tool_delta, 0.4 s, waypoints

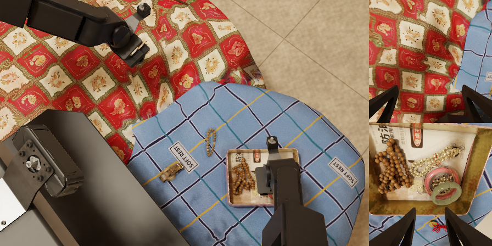R 233 1191 230, 7 100 1, 99 -7 8, 41. L -148 1077 568, 14 98 14, 73 -1 -69, 89. Camera 1285, 0 95 32, 100 0 0

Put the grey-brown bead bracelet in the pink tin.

R595392478498522512501 L500500500500500500501
